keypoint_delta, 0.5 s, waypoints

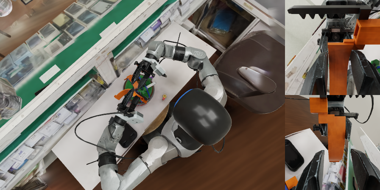R -26 645 200, -48 8 -88, -61 -75 27, 33. L -28 636 167, 48 -8 88, 61 75 -26, 25. Camera 919, 0 97 24, 100 0 0

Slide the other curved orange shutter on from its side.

R504500506496497501501504499 L500500500485481506515519494
